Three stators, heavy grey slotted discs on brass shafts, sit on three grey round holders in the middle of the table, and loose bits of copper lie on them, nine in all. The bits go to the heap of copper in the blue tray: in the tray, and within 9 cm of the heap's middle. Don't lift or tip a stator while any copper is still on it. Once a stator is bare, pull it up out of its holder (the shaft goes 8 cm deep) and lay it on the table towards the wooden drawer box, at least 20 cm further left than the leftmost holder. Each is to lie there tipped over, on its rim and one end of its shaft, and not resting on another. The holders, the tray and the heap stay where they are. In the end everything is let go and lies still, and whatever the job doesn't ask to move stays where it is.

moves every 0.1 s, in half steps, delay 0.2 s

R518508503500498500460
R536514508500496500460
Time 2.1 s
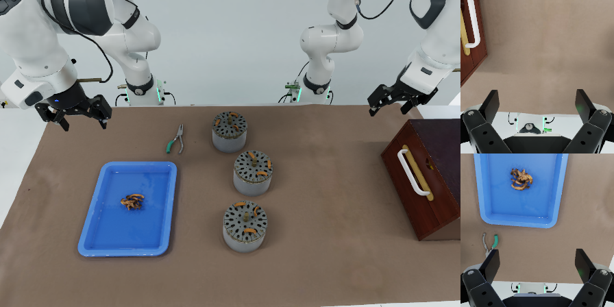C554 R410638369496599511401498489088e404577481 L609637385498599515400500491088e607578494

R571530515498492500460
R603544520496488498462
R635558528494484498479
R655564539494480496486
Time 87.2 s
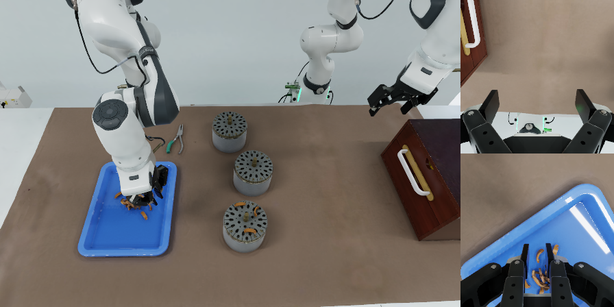C554 R452685345509600498449503414022e413590458 L609637385498599515400500491088e607578494

R644456496495424482500
R647468490497430484500
R649478486499436484500
R631492483499450488500
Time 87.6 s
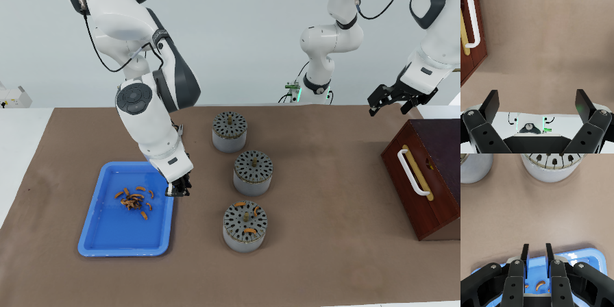C554 R475676347519598499487502401022e416591457 L609637385498599515400500491088e607578494

R615500483501462488500
R583506481500476492500
R559506484502484496500
R531506485502492498500
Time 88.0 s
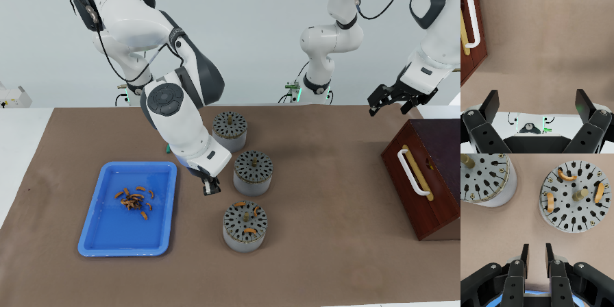C554 R495672347525597503514500401022e421597451 L609637385498599515400500491088e607578494

R512504489
R500506490
R496506492
R496506494
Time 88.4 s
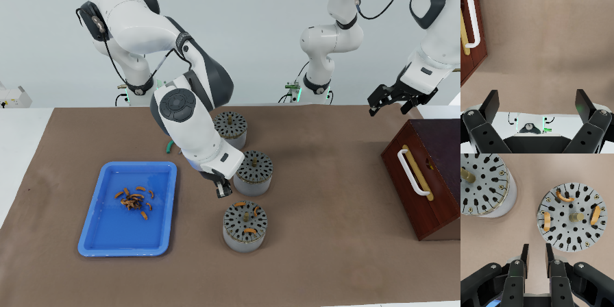C554 R501673346527596505519500402022e424601448 L609637385498599515400500491088e607578494

R496506494
R496506494
R494506494
R494504496
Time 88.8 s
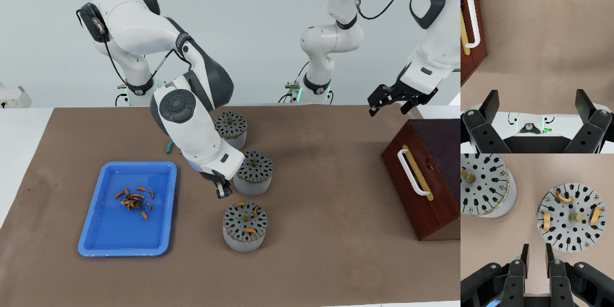C554 R501673346527596505519500402022e424602447 L609637385498599515400500491088e607578494

R494502498
hold
hold
hold
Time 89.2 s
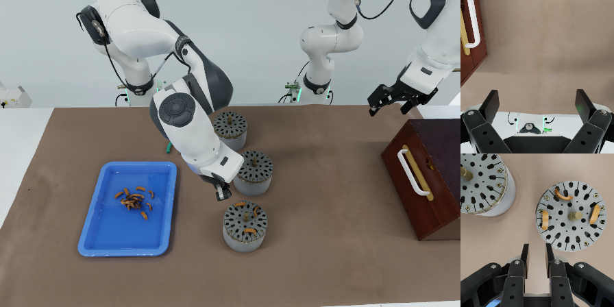C554 R500674345527596506519500402022e424603446 L609637385498599515400500491088e607578494

hold
hold
hold
hold
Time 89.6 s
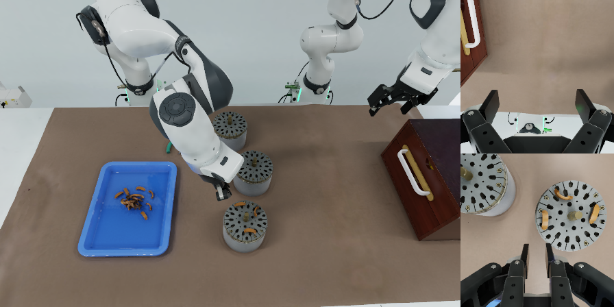C554 R500673345527596506519500402022e424603446 L609637385498599515400500491088e607578494

R518504499500500500507
R538510496500500500507
R554534492500500500507
R565560487
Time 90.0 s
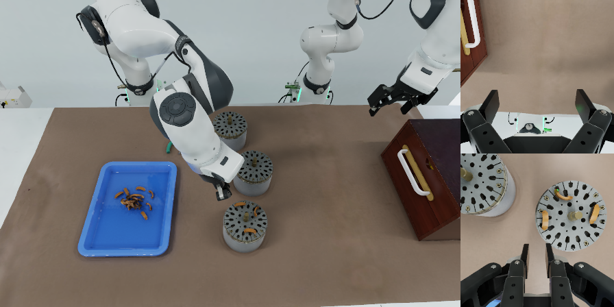C554 R501673345527596506519501402025e424603446 L609637385498599515400500491088e607578494

R553578486
R537586484
R521574483
R511558484
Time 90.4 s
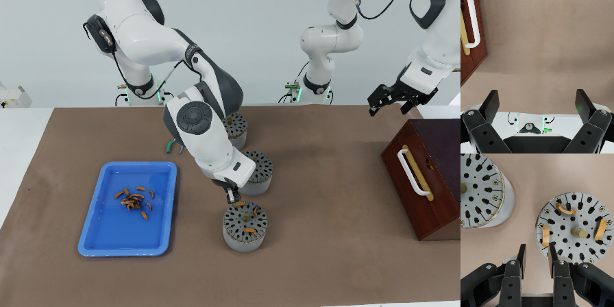C554 R508680346526596507519502402029e427607444 L609637385498599515400500491088e607578494

R506540488
R504530492
R504520494
R502514496
